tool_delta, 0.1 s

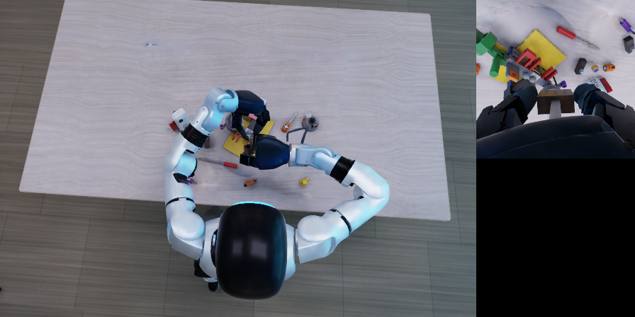R 46 802 206, -32 89 32, -92 -22 -31, 39, tips -19 67 128, -18 114 127, -51 51 53. L 35 771 258, 4 81 -59, 92 20 34, 23, tips 2 67 126, 3 97 131, 43 43 56. Camera 996, 0 97 23, 100 0 0

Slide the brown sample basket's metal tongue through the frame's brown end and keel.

R500500500500500500461i500500500m500500500 L497504498499502500507t500501500i500500500
